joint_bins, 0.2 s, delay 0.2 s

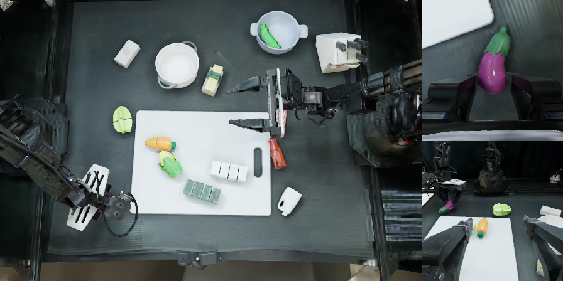R joints -7 -6 63 -8 -57 4, 16 -59 189, -1 100 -4, 100 1 1, 61. L joints -43 -4 51 5 35 -26, -173 265 20, -6 -13 -99, -93 37 1, 32. Camera -281 -12 1048, 25 0 -97, -2 -100 -1

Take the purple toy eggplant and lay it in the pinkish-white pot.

128 128 128 128 128 128 255 134 109 140 128 113 129 83
